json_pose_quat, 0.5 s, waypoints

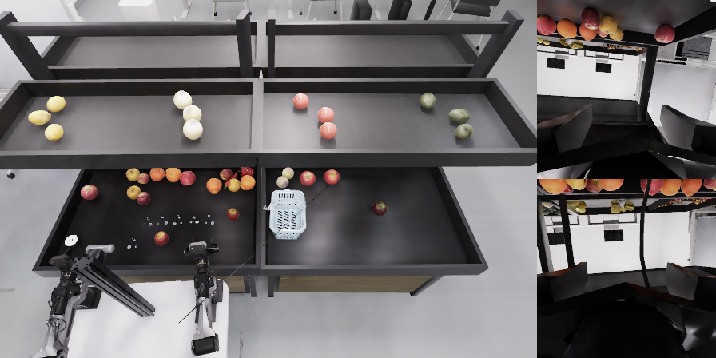R 202 -268 294, 97 12 -19, -11 99 4, 86. L 182 312 276, 99 8 -15, -9 99 -9, 86. Camera -445 -565 1627, 60 -2 -80, -4 -100 0
{"right": {"position": [0.202, -0.268, 0.294], "rotation": [0.635, -0.031, 0.770, 0.053], "gripper": 0.086}, "left": {"position": [0.182, 0.312, 0.276], "rotation": [0.651, -0.066, 0.757, -0.006], "gripper": 0.086}}

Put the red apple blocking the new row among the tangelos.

{"right": {"position": [0.291, -0.144, 0.271], "rotation": [0.503, -0.190, 0.835, 0.120]}}
